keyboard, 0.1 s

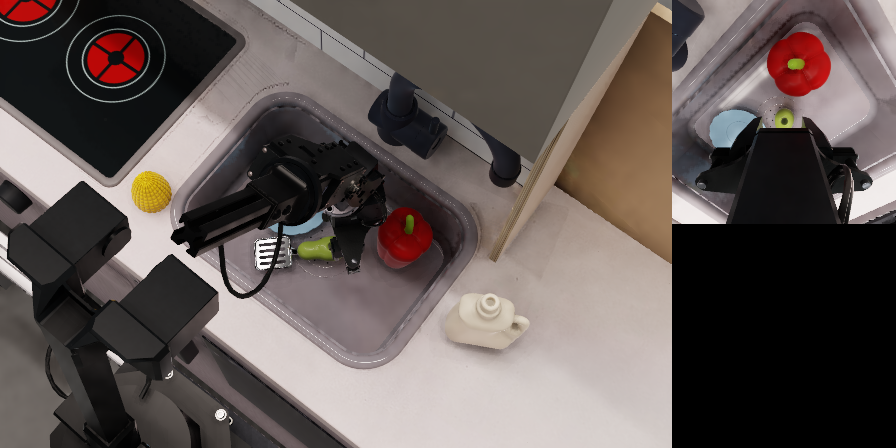R 5 844 302, 0 100 4, 20 4 -98, 35. Camera 847, 0 94 34, 100 0 0

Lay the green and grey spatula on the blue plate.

> f1 e4 x1
